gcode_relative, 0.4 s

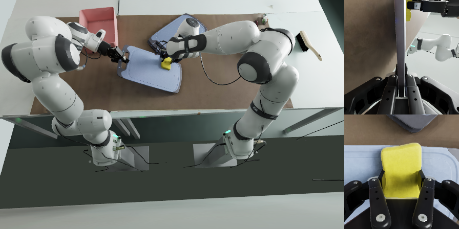R 448 17 65, 6 38 -92, -14 -91 -39, 51. L 407 252 138, -36 -85 -40, -5 -41 91, 9. Camera -289 23 1041, 36 -2 -93, -4 -100 1

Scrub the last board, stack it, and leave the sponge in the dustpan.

T1 G91 G1 X22.8 Y128.6 Z55.2 A-0.5 B-1.2 C-0.5 S11.5
T2 G91 G1 X-0.6 Y-1.5 Z0.5 A-0.2 B-0.3 C-0.5 S0.3
